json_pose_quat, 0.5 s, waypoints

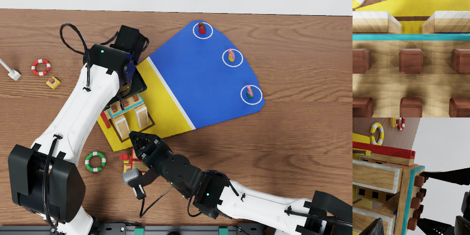R 228 115 176, 65 71 -27, 10 27 96, 49. L 360 170 163, 22 14 -97, 50 -86 -1, 77. Camera 15 40 893, 36 -3 -93, 0 -100 3
{"right": {"position": [0.228, 0.115, 0.176], "rotation": [0.250, 0.250, 0.758, 0.548], "gripper": 0.049}, "left": {"position": [0.360, 0.170, 0.163], "rotation": [0.039, -0.957, -0.259, -0.126], "gripper": 0.077}}

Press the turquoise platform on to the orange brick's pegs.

{"left": {"position": [0.359, 0.170, 0.162], "rotation": [0.034, -0.957, -0.259, -0.125], "gripper": 0.093}}
